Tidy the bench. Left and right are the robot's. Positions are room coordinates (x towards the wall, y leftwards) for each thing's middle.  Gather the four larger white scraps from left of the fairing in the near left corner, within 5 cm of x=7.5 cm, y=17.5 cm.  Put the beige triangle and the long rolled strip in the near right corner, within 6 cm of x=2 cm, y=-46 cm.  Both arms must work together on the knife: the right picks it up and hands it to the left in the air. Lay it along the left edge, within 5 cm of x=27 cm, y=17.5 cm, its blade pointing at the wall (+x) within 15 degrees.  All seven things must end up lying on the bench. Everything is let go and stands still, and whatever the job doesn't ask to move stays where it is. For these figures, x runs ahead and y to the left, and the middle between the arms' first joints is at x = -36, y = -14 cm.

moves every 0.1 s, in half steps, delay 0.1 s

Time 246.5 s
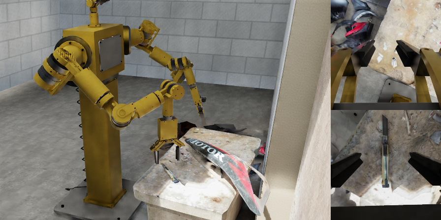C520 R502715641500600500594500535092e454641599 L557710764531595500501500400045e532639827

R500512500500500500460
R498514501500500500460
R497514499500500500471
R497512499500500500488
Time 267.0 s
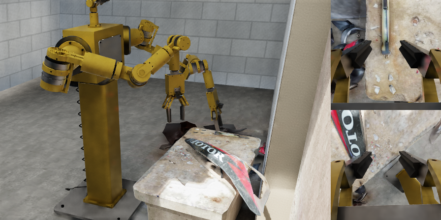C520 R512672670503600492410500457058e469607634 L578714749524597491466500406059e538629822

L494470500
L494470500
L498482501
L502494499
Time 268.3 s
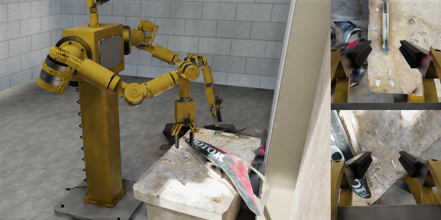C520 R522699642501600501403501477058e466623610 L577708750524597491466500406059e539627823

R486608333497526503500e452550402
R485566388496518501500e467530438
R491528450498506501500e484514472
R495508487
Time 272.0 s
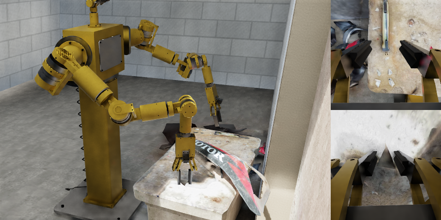C520 R521724613500600500400500493036e457634593 L577708750524597491466500406059e539627823

R500500500500500500492
R500500500500500500492
R500500500500500500495
R500500500500500500495
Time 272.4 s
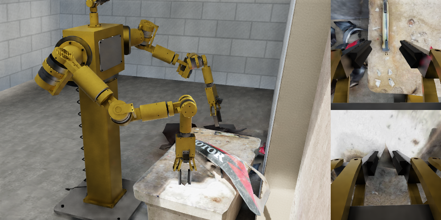C520 R521724613500600500400500493031e457634593 L577708750524597491466500406059e539627823

R500488500500500500506
R500476500
R503472501
R502470499
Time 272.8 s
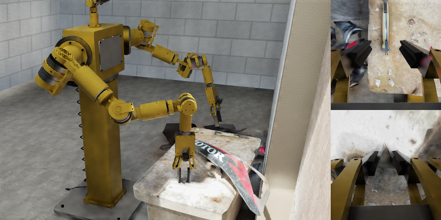C520 R521721614500600500400500493031e458633593 L577708750524597491466500406059e539627823

R502470499
R502482499
R502494499
hold
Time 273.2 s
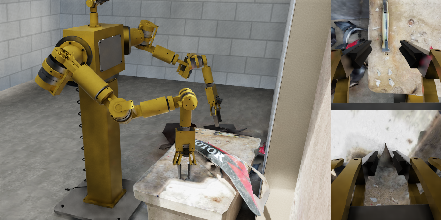C520 R521716614500600500400500493031e458632592 L577708750524597491466500406059e539627823

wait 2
R497500497499496498500e495504493
R488500490499488496500e485510476
R474500480501476496500e471518455
R453502475499466496500e456522437
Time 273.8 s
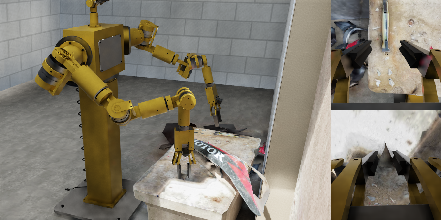C520 R520715613502600501401502486031e456633588 L577708750524597491466500406059e539627823

R427506475497458497500e444522427
R405510477497452499500e435520421
R386514477497450503500e432516423
R382514481496454506500e438508433
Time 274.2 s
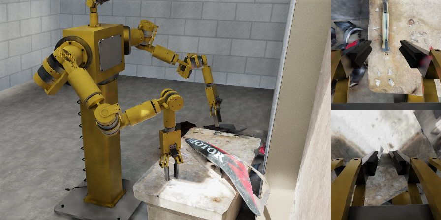C520 R504716610504600501411504454031e446637575 L577708750524597491466500406059e539627823

R397510486498464505500e449502448
R432508488498478505500e468500469
R471506491499492503500e487500488
R495500498
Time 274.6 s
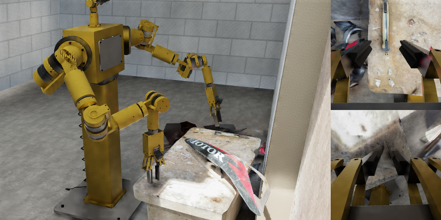C520 R487718608500600500423500436031e437638566 L577708750524597491466500406059e539627823

hold
hold
hold
R501506502
R501508502
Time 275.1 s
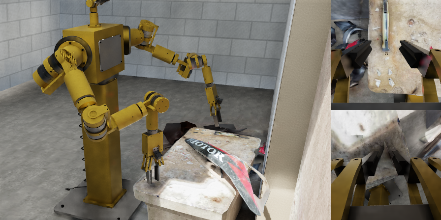C520 R486718608500600500423500436031e436638565 L577708750524597491466500406059e539627823

R499510503
R498508501
R498508501
R500508500
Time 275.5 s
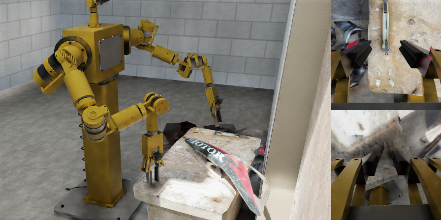C520 R486719608500600501423501436031e436638565 L577708750524597491466500406059e539627823

R500506500
R499506503
R499506503
R501506502
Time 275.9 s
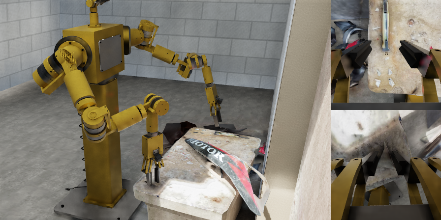C520 R486721608500600501423501436031e436639566 L577708750524597491466500406059e539627823

R500504500
R498504501
R498506501
R500506500
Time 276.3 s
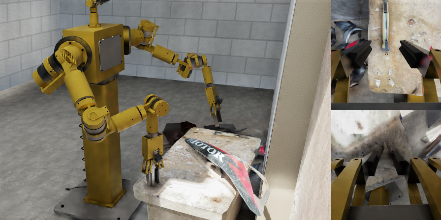C520 R486722608500600501423501436031e436639566 L577708750524597491466500406059e539627823

R500504500
R501504502
R501506502
R501504502
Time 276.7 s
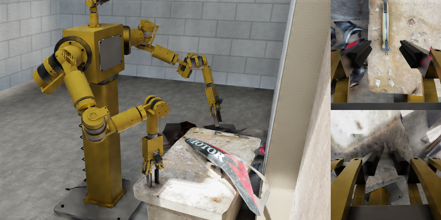C520 R486722608500600501423501436031e435639566 L577708750524597491466500406059e539627823

hold
hold
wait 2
R498500501500500500516
R497500499498500501516
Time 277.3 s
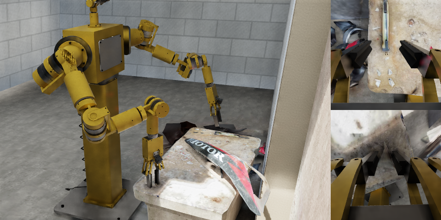C520 R486723609500600501423501436032e435640566 L577708750524597491466500406059e539627823

R499500498498500501512
R501498502
R500486500
R500476500
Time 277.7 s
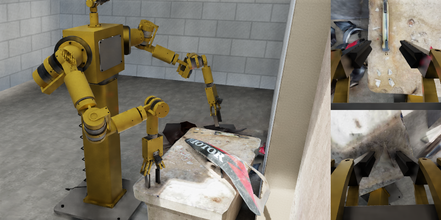C520 R486723608500600500424500435045e436640566 L577708750524597491466500406059e539627823

R502470499
R502470499
R504472499
R502484499
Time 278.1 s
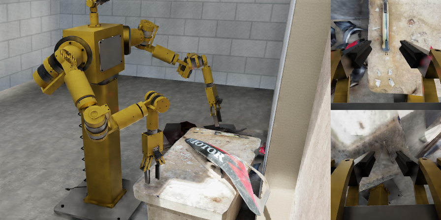C520 R486717609500600500424500435045e437638566 L577708750524597491466500406059e539627823

R502494499
hold
hold
R510502511502500499500e507502508
R533506543504502499500e526508535
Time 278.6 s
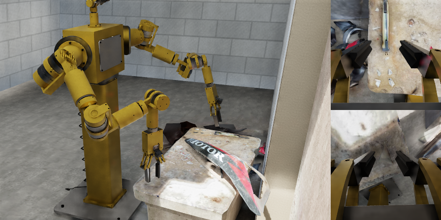C520 R486716609500600500424500435045e439637568 L577708750524597491466500406059e539627823

R558512585506504500500e552514573
R575512626506504500500e569512609
R575508654e576502634
R565500668e572490646
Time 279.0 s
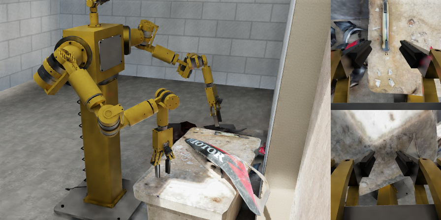C520 R499719626500600503421502438045e448639582 L577708750524597491466500406059e539627823

R549494665501496502500e562480648
R532490648498492501500e548472638
R517488619496492499500e531472610
R507490574497494499500e517480570
